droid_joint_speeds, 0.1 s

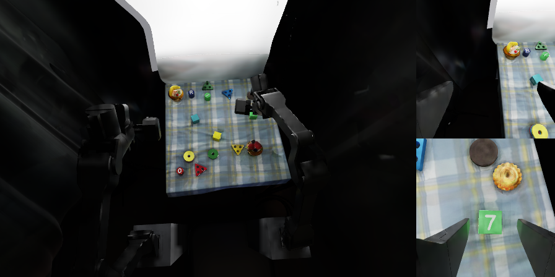R joints 10 123 95 -39 8 18, 497 -188 63, 40 -7 -91, -18 -98 0, 50. L joints 0 71 74 -44 0 0, 358 250 291, 76 1 -64, 0 -100 -1, 86. Camera 51 33 875, 38 -1 -93, -5 -100 -1

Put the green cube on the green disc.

[-0.01, 0.00, -0.01, 0.01, 0.00, 0.00, 0.41, 0.00, 0.00, 0.00, 0.00, 0.00, 0.00, 0.00]
